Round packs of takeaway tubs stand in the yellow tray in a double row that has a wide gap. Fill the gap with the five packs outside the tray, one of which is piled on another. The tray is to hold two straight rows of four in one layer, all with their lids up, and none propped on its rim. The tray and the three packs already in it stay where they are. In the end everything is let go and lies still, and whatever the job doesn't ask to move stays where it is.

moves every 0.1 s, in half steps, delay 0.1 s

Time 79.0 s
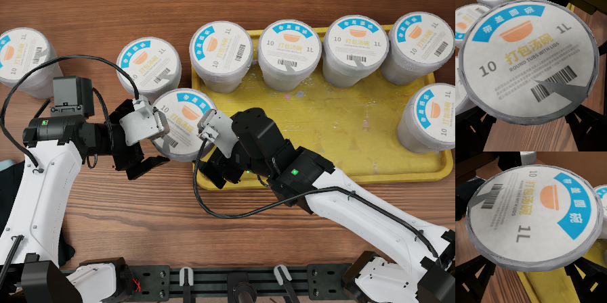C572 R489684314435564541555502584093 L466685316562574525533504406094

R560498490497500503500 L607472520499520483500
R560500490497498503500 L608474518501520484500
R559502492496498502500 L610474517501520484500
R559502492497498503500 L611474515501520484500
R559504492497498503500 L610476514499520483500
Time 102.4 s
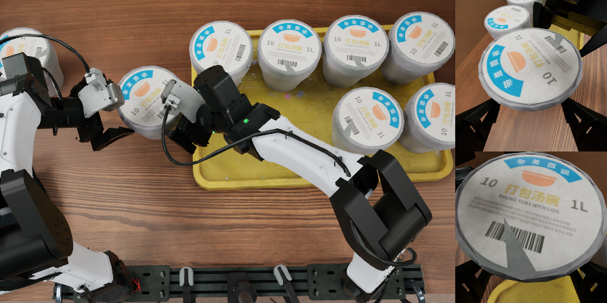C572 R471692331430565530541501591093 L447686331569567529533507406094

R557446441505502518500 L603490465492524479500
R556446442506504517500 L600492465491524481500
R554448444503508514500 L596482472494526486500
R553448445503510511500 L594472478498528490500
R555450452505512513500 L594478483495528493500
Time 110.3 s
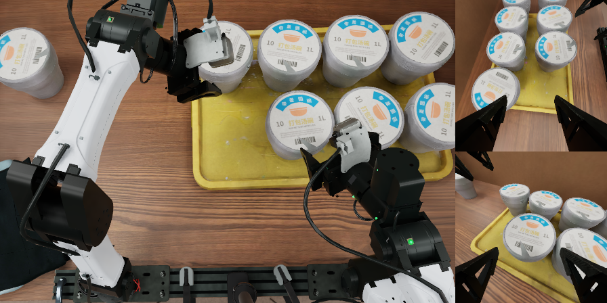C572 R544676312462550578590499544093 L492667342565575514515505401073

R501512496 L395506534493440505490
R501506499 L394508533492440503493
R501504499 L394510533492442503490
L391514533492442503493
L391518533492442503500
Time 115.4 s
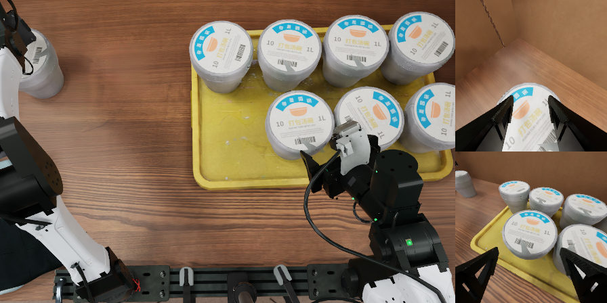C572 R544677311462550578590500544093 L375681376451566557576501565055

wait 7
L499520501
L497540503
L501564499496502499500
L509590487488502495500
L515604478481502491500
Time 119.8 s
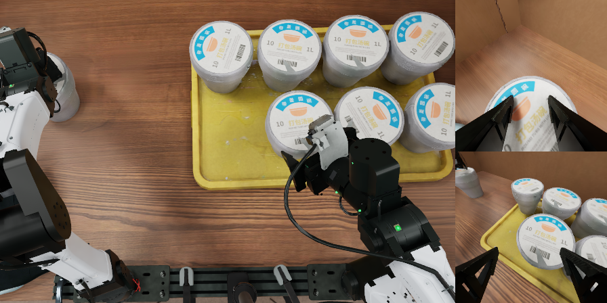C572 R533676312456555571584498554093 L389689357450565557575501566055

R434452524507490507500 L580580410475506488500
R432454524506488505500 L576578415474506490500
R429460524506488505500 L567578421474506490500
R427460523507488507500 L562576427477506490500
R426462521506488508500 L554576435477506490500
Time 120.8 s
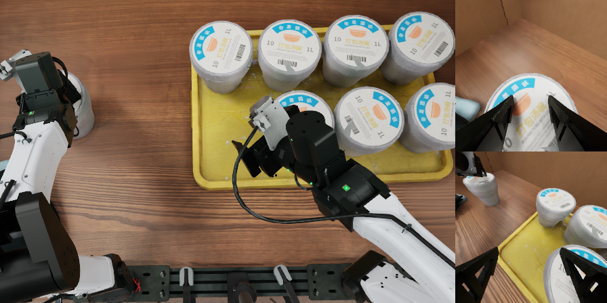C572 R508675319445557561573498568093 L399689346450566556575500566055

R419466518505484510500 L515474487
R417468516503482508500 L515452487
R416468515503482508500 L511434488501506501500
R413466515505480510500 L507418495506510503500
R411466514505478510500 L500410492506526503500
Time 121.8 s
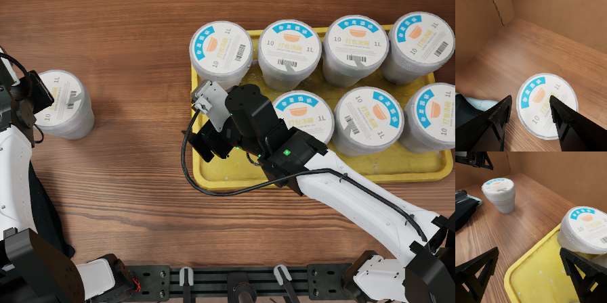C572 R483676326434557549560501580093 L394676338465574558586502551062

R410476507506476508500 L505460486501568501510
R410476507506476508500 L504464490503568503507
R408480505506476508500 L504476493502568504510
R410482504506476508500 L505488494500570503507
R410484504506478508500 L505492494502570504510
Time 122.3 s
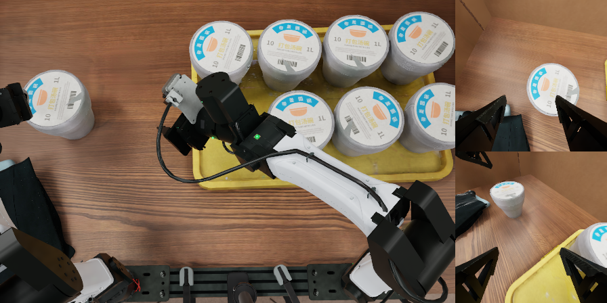C572 R470677329429557542552501586093 L390673332488578561598500520078

R408486502505478507500 L503490497503568506507
R408486502506478508500 L503490497505568510510
R409490501505478507500 L501492499505566513507
R412494501505478507500 L501496499506566514500
R412496501505478507500 L500498500506566514500
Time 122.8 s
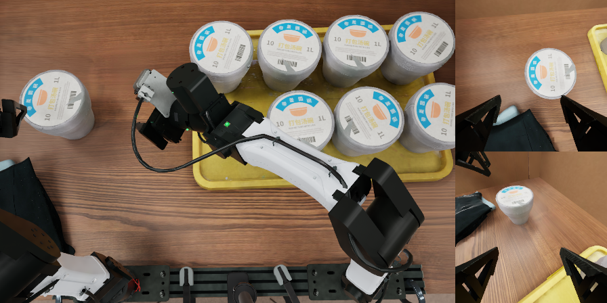C572 R456679332425555536544501590093 L388674328511582556599497484093

R414500497503476506500 L497502500508566512500
R414502497503476506500 L496504502508564512500
R413504494503478506500 L496506502510564512500
R413506494502478507500 L497508503512562511500
R416508494500478506500 L497510503512562508500
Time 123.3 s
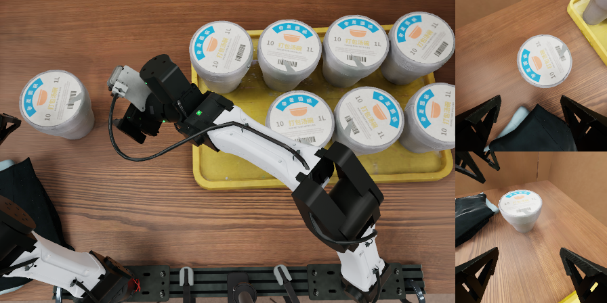C572 R443682335421554529535501594093 L386677326528584546587498451093

R423510492502480504500 L499512504513558507500
R439504490503482506500 L500508506513546507500
R444502487503484506500 L502510507513540504500
R449502488503486506500 L505510507511536502500
R451504488502486504500 L503514506510532501500
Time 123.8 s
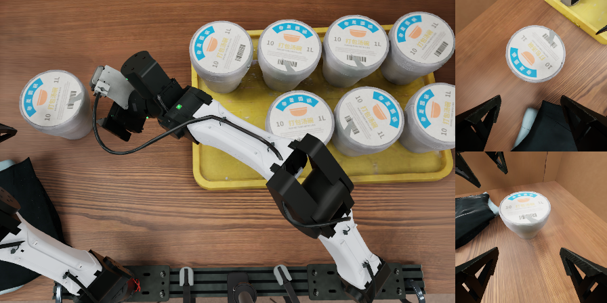C572 R434685336419554524529502596093 L384680326539584537569500428093

R457504485502486504500 L504512504507526501500
R463504485502488504500 L507508504507520501500
R464502483502490504500 L507510504507516501500
R465500484502490504500 L510512504506514500500
R464502483502490504500 L510518504504514498500
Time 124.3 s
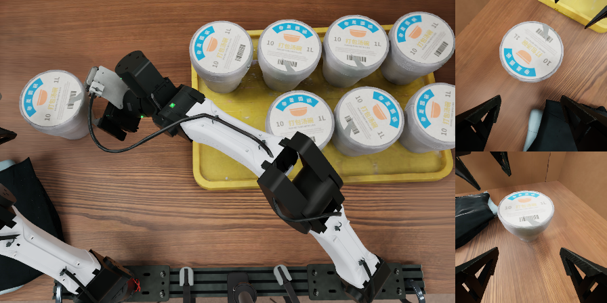C572 R431688337419554522527502596093 L384683326543584534560502420093

R465502484502490504500 L510516504504512498500
R470500483502490504500 L510512504503508497500
R472496483502490504500 L510508504501506499500
R474494484502490504500 L510506504
R474492484502492504500 L510504504
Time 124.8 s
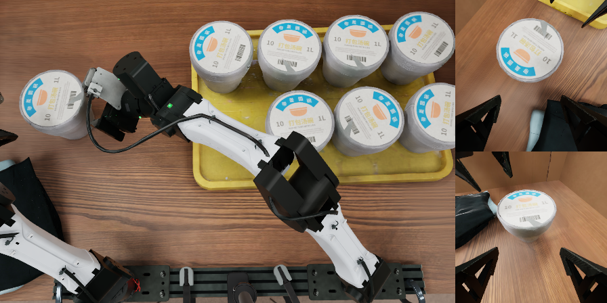C572 R430689337419554521526502596093 L384685326544584533557503418093

R474494484502492504500 L512504505
R480498484502492504500 L510504504
R487500491 L509504502
R494498497 L509504502
R497494503 L510504501
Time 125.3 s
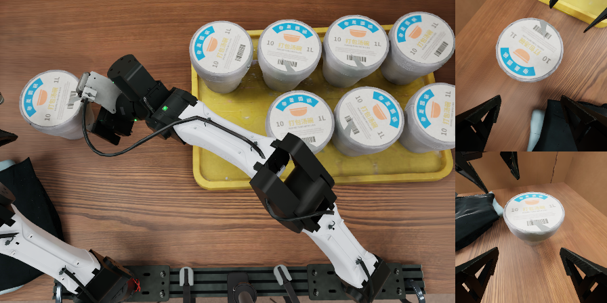C572 R427689334417553518522503597093 L384685326544584533556503417093

R499492504 L508504500
R499494504 L506502500
R500498503
hold
hold
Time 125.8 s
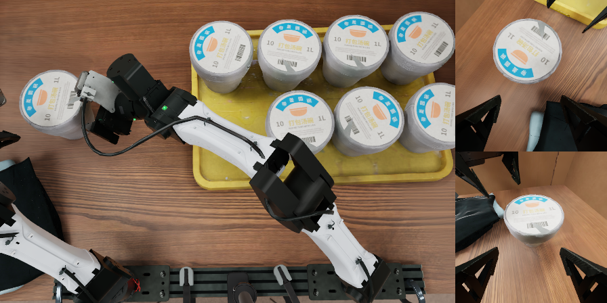C572 R426688335416552518522502598093 L385685326545583532555502417093

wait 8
R492526509 L499520510
R481552518 L499542521
R474576519 L508558521
R475584515 L516570518497498494500
R474560511 L522564512494496492500
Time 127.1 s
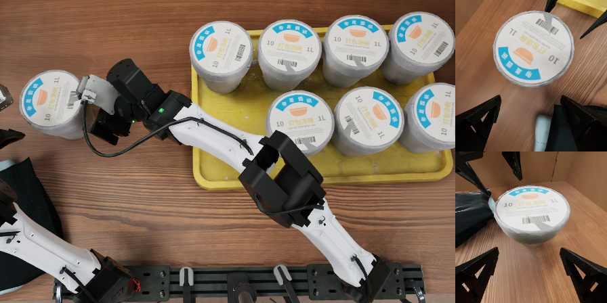C572 R423697337417552518522502598093 L385691330543584534554507416093

R473532508 L524552509494496492500
R468504508 L525532512494496495500
R465490506 L526520513496496496500
R462488497 L527510512497496494500
R463492487 L530502511497496494500
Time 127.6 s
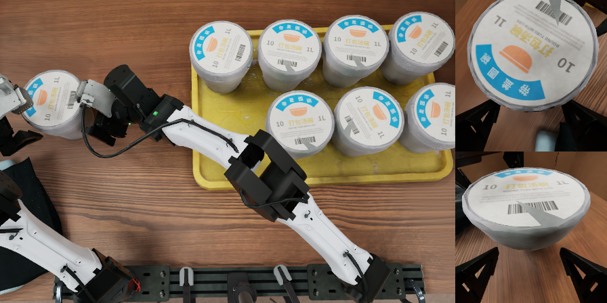C572 R418704339416551518521502598093 L390700332545583533553505415093

R467496480499498499500 L530492509500496494500
R469496477497498500500 L533488509500498494500
R469494472497496503500 L534482507501498493500
R468492467499494504500 L536480508501500493500
R470480467499494504500 L534476510501502493500
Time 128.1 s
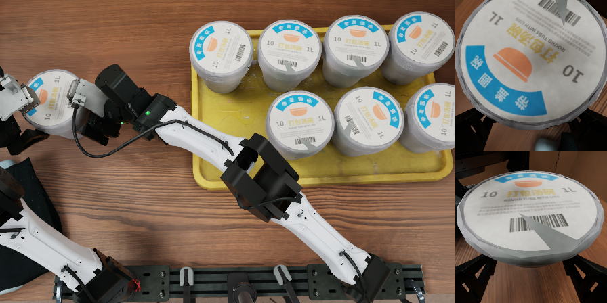C572 R415704339417552518522501598093 L391702334545583533555504417093

R470470467499494507500 L533470511504502493500
R472446469500494508500 L532456513505502494500
R473420470502494513500 L529442516508502494500
R478396471502496513500 L532426516510504495500
R483372471503496514500 L530410517511504497500
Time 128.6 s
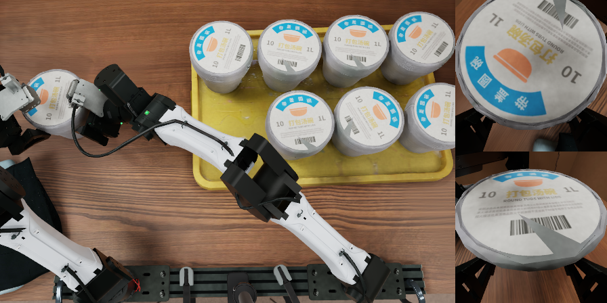C572 R415705339417553518522501598093 L392701333545583532556502417094

R488368472506496514500 L532410518513504498500
R490364472508496515500 L531414520514504499500
R492364473509496517500 L528424520514504499500
R493370472508496515500 L528432517514502499500
R495380471506496514500 L526440516513502498500
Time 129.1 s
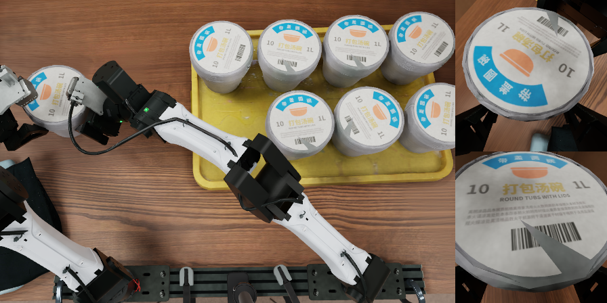C572 R417701339419556518524503597093 L395694333546583532554502416094

R497384470506496514500 L530446511511504497500
R499388469506496517500 L533450509511504494500
R497390470506496517500 L532452510510504495500
R492392473506494517500 L527454512511502497500
R488396475506494517500 L525458512511502497500
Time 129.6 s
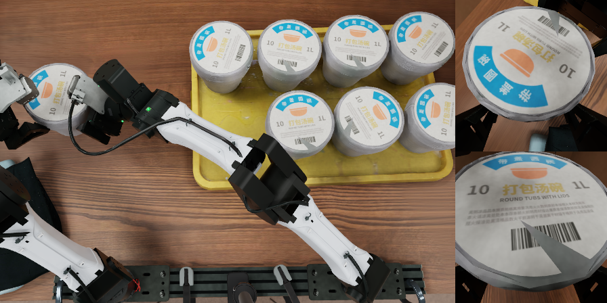C572 R419699338420557520525502597093 L397692333547583531554501416094

R488398475506494517500 L523460510510502495500
R488398475506494517500 L523460510510502495500
R488398475506492517500 L522460512510502495500
R486404477506492517500 L522464512510502495500
R486414477505492515500 L519476512507502495500
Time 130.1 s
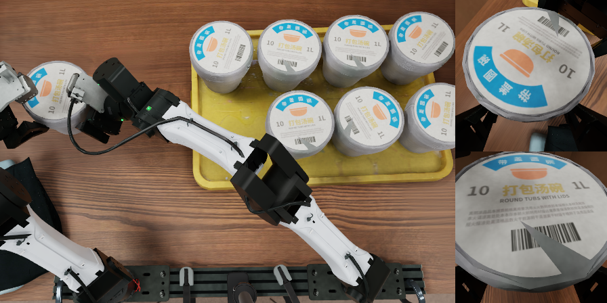C572 R419696338419556521526502597093 L397689333547582533554503416094

R486426477503492514500 L517486511504502496500
R485430475503492514500 L517488511504502496500
R485430475505492513500 L517490511504502496500
R504434469503494511500 L543486507505506491500
R524438462500496508500 L568482506508512486500
R545438460502500507500 L586486501509516484500
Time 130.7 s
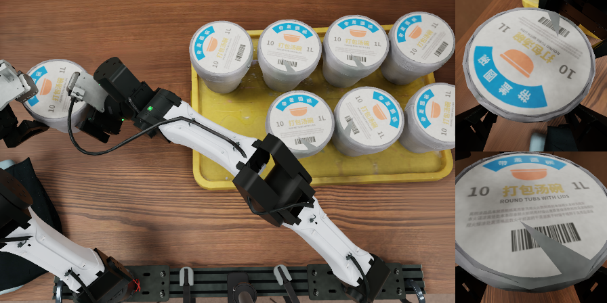C572 R421695338420556522527502596093 L399688333547582533553504415094

R556440462502502507500 L593492502511518485500
R559444462502506507500 L595498500511522485500
R559446462499508507500 L595502500509524484500
R559444465500510506500 L595498500509526484500
R558442469500512506500 L596492502509526484500
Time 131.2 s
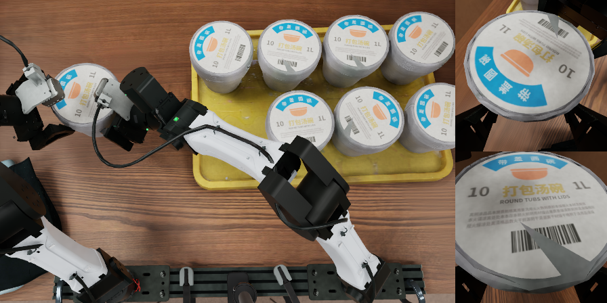C572 R437694334425560528537502593093 L414688331555578529544502410094

R558438475502516507500 L596482504509528487500
R559438478502518510500 L596478504509530487500
R560442476502518510500 L596478502508530488500
R560446476502518510500 L598482497505528488500
R560452479502518510500 L597484495504526490500
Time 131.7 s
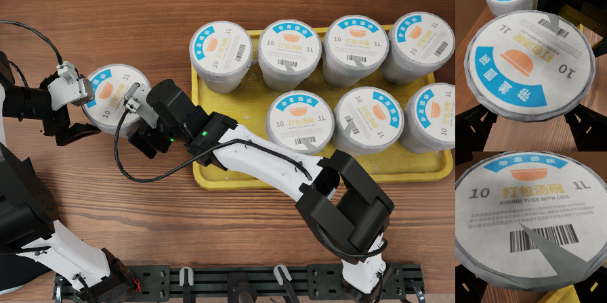C572 R453691330433563540551501586093 L431686332562575520528503404094

R560456479502520510500 L597486492501526490500
R559462478502520510500 L599490490501524490500
R560466476502520510500 L597494489501524490500
R555472472503522511500 L596500485500526492500
R551474471505522510500 L594506483498528493500
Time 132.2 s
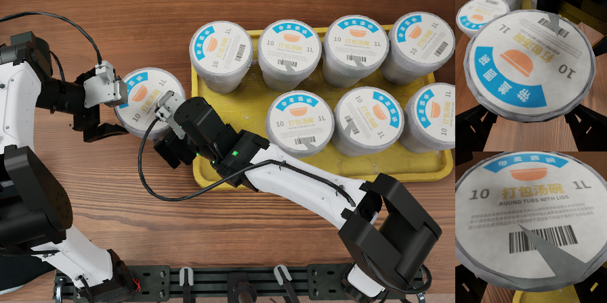C572 R470689325441564549565501576093 L447685331565575510511503401094

R548478471505526510500 L589514489497532497500
R547480473507530510500 L586520495497536500500
R547484475507534510500 L586522495497538503500
R549484480507534510500 L588524496496538502500
R550484484507534510500 L589520495494536503500
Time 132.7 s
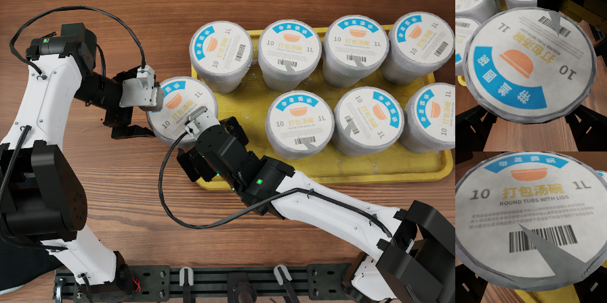C572 R484691319453564561580500560093 L463687330564577496490504401094

R552484488507532507500 L588518496494534503500
R534480496507522507500 L565516497496524502500
R530482500507518507500 L559518498496518499500
R527484503507516507500 L557520498496516499500
R530486506509516505500 L559522500494516500500
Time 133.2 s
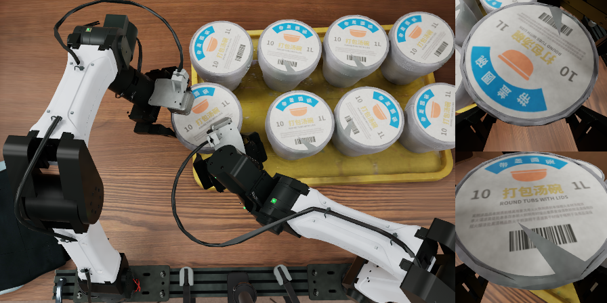C572 R494692315464563569589500546093 L475688329559580486473504404094

R523484508509514505500 L551522501494514500500
R519486509509510505500 L544524500493510499500
R515486511510508507500 L538526497494508497500
R512486514509508505500 L537526498493508496500
R512486516509508505500 L532528497491506498500
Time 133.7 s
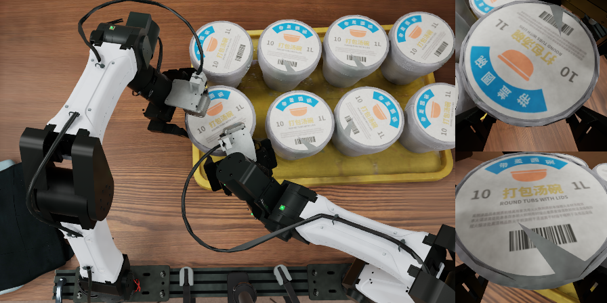C572 R499694314468562572592500540093 L482690330556581484467504406094

R512486516509508505500 L532530497491506498500
R513486518509508505500 L534528496491506498500
R513484518509508505500 L532526494491506498500
R508480518509506505500 L527524495491504498500
R505478518509506505500 L524520495491504498500
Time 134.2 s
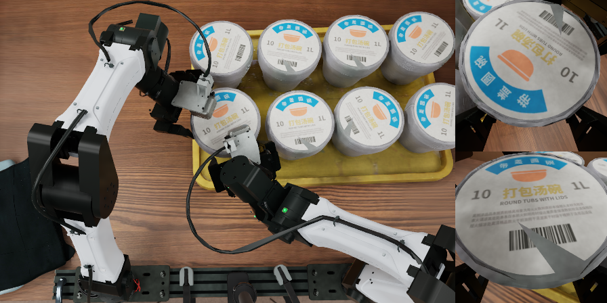C572 R501696314470562573592500538093 L484692330556581482465504407094

R502476518509504505500 L521518495493504496500
R501476517509504505500 L521518495493504496500
R501476517509504505500 L521518495493504496500
R501476517509504505500 L521518495491504498500
R501476517509504505500 L521518495491504498500
R501476517509504505500 L521518495493504496500
R504494517507504501500 L524530489487504496500
R506510517506502497500 L526540486484504496500
R508520515504502496500 L528548482483504495500
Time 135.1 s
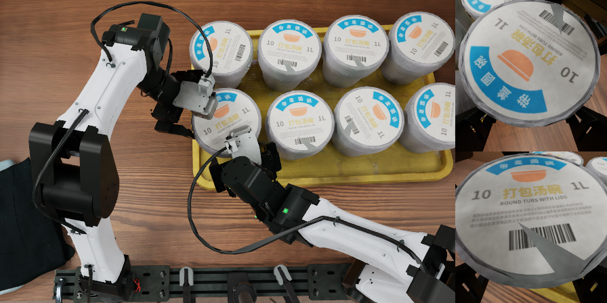C572 R502697314470561573593501538093 L485693330555581482464503407094

R505518515503502494500 L526542483483502495500
R505514515504500493500 L523544481483502495500
R506514517505500494500 L526542481483502495500
R506514517505500494500 L526544481481502497500
R506512517505500494500 L526544481481502497500
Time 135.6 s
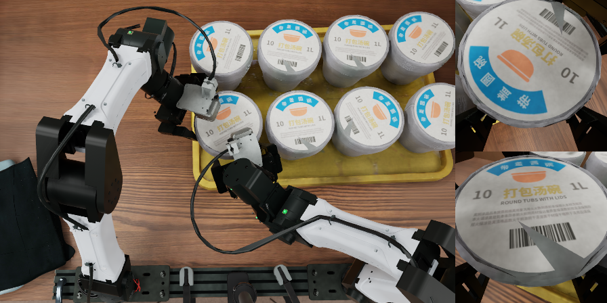C572 R503700314471562573593500537093 L486697330555581481464502407094

R505508515505500494500 L523538481481502497500
R505506515505500494500 L523538481484502496500
R505510515505500494500 L525542479483502498500
R506514514505500494500 L525546479481504497500
R506514514504500493500 L524544476481504497500
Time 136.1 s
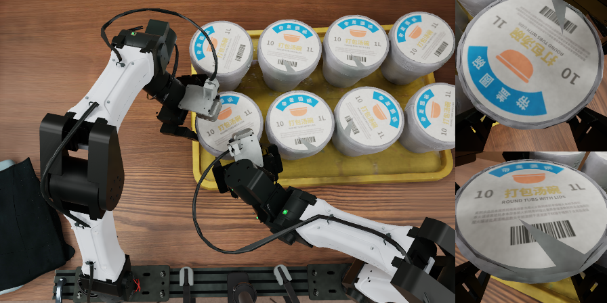C572 R503702315471561574593499537093 L486699331555581480465501406094

R506514511502500491500 L523542475481504497500
R505512510501500493500 L522540474483504498500
R505512510501500493500 L522540474483504498500
R505512510501500493500 L522540474482504499500
R503512508501498493500 L520538472482504499500
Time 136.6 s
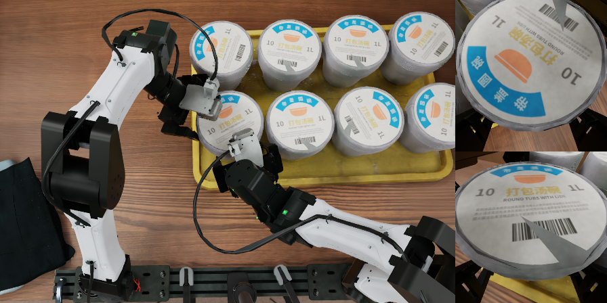C572 R503702315471560575593499537093 L486699331555581480465501406094

R503510508501498493500 L520538472482506499500
R503512508501498493500 L520538472482506499500
R516520506500502489500 L498544490486502503500
R527530506498504485500 L476550505489500509500
R532528497499504486500 L466548510491500510500
R535526489499504486500 L458544513492500512500
R530506485500504489500 L458518516498500509500
R521482486501504493500 L461488524505500507500
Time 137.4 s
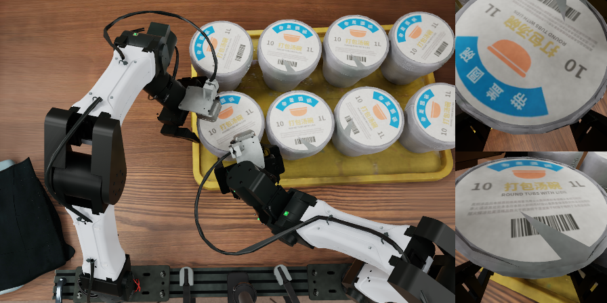C572 R504703314472560574593498537093 L486702330555580477464497407094

R514462488503504497500 L464460530510498504500
R508448494504506501500 L467444532513498504500
R504432498506508503500 L471432528511498500500
R501420501507508504500 L474420525513498498500
R506420503510510504500 L476422524508498494500
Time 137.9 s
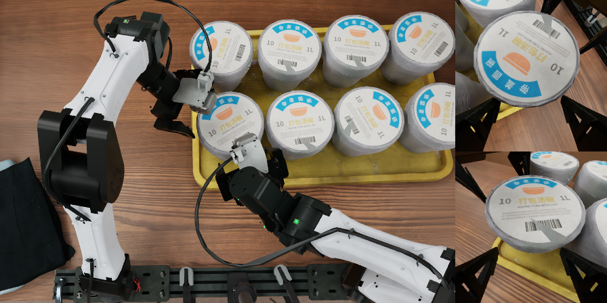C572 R504694310468560573591498541093 L484692330556579475463496407094

R511424502513510504500 L476428524505496491500
R514436505519510506500 L478440526505496486500
R514446508524512509500 L478452526503498479500
R515470511520512502500 L480476525502498486500
R523500510510512493500 L480502528504498493500
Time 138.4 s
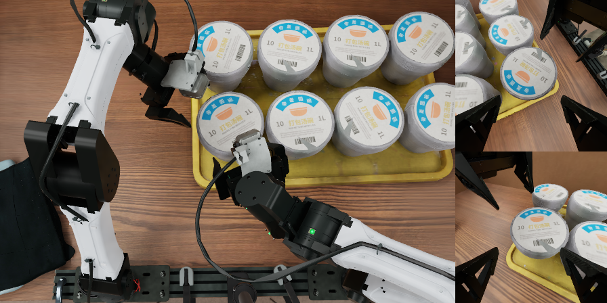C572 R502678308461549578591505542093 L484676331564573475464500407094

R527524509502512486500 L481520523
R526524507502510486500 L478526521
R526524507502510486500 L477526522
R524526506502510486500 L475526521497498506500
R519522506501508487500 L478522518500498506500
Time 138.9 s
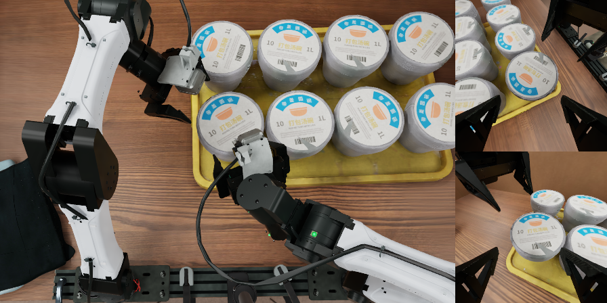C572 R503677309464546581592503540093 L484675332567570476464503407094

R513516504500504492500 L483514509
R509514502498502493500 L492506503
R504512501 L496502502
R503508503
R501504501
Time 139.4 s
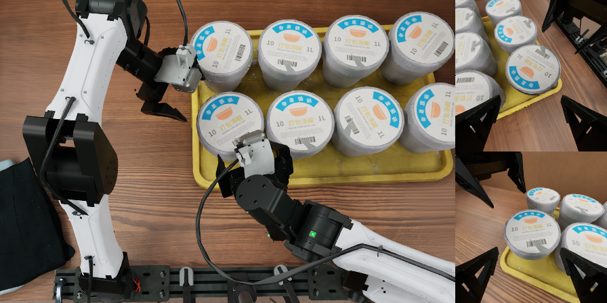C572 R505679309467547582593499537093 L481677333566572476464501407094

hold
hold
hold
hold
hold
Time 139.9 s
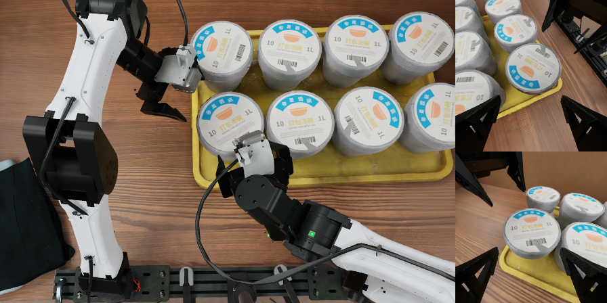C572 R505679309468548582593498537093 L481677334565572476464502407094

hold
hold
hold
hold
hold
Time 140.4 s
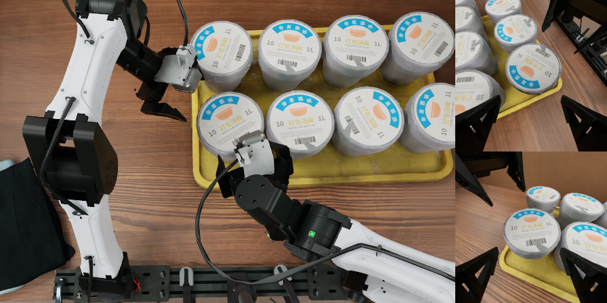C572 R505679309468548582593498537093 L481677334565572476464502407094

hold
hold
hold
hold
hold
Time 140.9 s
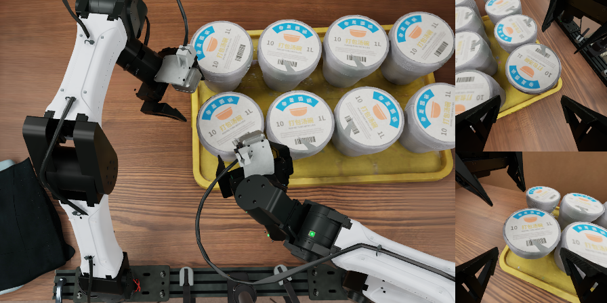C572 R505679309468548582593498537093 L481677334565572476464502407094

done
